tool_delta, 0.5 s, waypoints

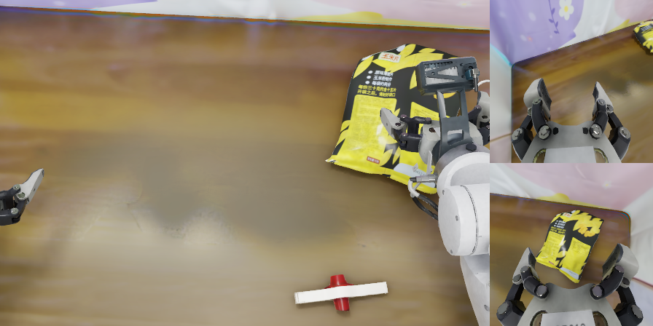R 253 910 364, -7 61 79, 100 -1 9, 126. L -309 893 282, 38 35 86, 91 2 -41, 84. Camera 1055, 0 96 30, 100 0 0

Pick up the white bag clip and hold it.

L461699518456469534450
